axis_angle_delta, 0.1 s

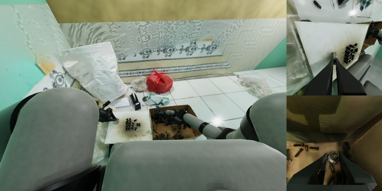R 447 -57 20, -4 64 -77, 100 5 0, 33. L 392 255 149, 4 -61 -79, 5 -79 61, 7. Base. Camera 65 59 732, 69 -1 -72, -1 -100 0

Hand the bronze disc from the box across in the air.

right position: 0.0 -0.2 0.3; rotation: 0.48 -0.87 -0.13 0.4; gripper: 0.0
left rotation: 0.68 0.17 -0.71 0.1; gripper: 4.2
base: 0.0 0.0 0.0
